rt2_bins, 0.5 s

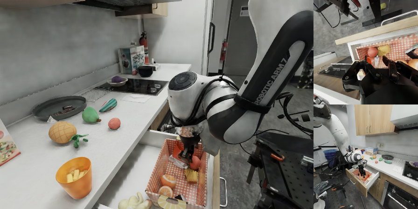R 450 8 141, -6 -32 -94, 14 93 -33, 61. Camera 382 468 577, 37 -82 -44, -92 -40 -4

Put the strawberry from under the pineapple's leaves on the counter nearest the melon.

0 127 121 102 127 127 128 92
